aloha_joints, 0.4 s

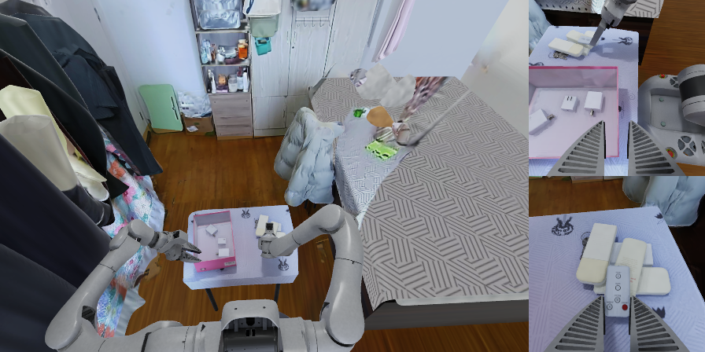R joints 58 -19 -145 -119 157 30 -46, 540 -79 53, 53 -3 -85, -7 -100 0, 36. L joints 52 81 0 -111 -28 24 -75, 410 255 166, 7 -57 -82, -99 -13 0, 34. Camera -120 -16 1281, 68 -4 -73, -4 -100 1
[0.901, 1.410, -0.001, -1.941, -0.496, 0.412, -1.307, 0.28, 1.005, -0.333, -2.532, -2.075, 2.732, 0.531, -0.803, 0.30]

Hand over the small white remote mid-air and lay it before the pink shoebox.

[0.901, 1.410, -0.001, -1.941, -0.496, 0.412, -1.307, 0.29, 1.008, -0.335, -2.533, -2.072, 2.727, 0.524, -0.804, 0.23]
